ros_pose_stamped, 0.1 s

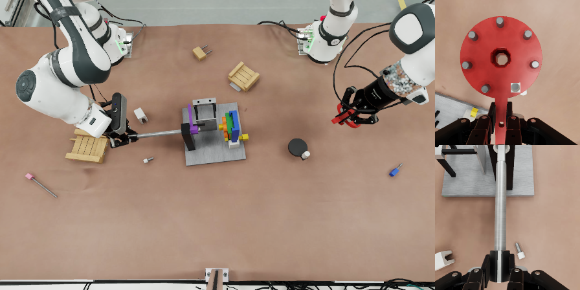R 514 -291 176, -4 33 -94, 99 12 0, 26. L 482 424 244, 9 -35 -93, 89 46 -9, 17. Camera 827 30 932, -34 -2 -94, 0 100 -2
right_pose: {position: {x: 0.5139, y: -0.2914, z: 0.1757}, orientation: {x: -0.653, y: -0.738, z: -0.112, w: 0.127}}
right_gripper: {position: 0.0264}
left_pose: {position: {x: 0.4823, y: 0.4239, z: 0.2443}, orientation: {x: 0.505, y: 0.843, z: -0.132, w: 0.129}}
left_gripper: {position: 0.0168}

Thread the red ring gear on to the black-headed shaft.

right_pose: {position: {x: 0.5138, y: -0.2917, z: 0.1758}, orientation: {x: -0.653, y: -0.739, z: -0.112, w: 0.127}}
right_gripper: {position: 0.0000}
left_pose: {position: {x: 0.4762, y: 0.3788, z: 0.2736}, orientation: {x: 0.518, y: 0.817, z: -0.177, w: 0.179}}
left_gripper: {position: 0.0000}
